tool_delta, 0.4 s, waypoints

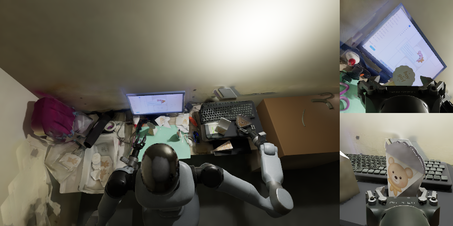R 516 1240 568, -27 44 86, 96 1 29, 75. L -243 1287 496, 28 1 96, 65 -73 -18, 96. Camera 1439, -2 88 47, 100 2 0

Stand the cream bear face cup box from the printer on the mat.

R501501500500500500495 L500500500500500500501
